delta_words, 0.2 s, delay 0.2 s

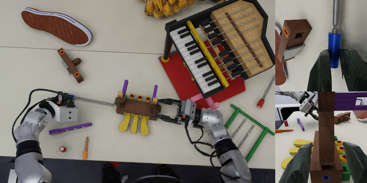R 67 860 223, -98 -1 20, 20 1 98, 42. L -247 913 277, 30 72 63, -14 69 -71, 14. Camera 933, 0 95 31, 100 0 0

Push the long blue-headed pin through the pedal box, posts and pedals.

R left 5 down 1 near 1 ccw 1 close 42 L right 0 tipaway 0 close 14
